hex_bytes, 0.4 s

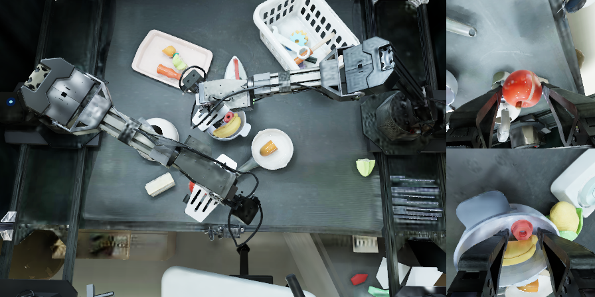R 12 840 293, 19 97 14, 70 -23 67, 37. L -54 759 79, -23 97 6, -52 -7 -85, 54. Camera 870, 0 97 22, 100 0 0

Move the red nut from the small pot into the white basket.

7FE7FF8058008008006D08057FC7E47EE80E805446
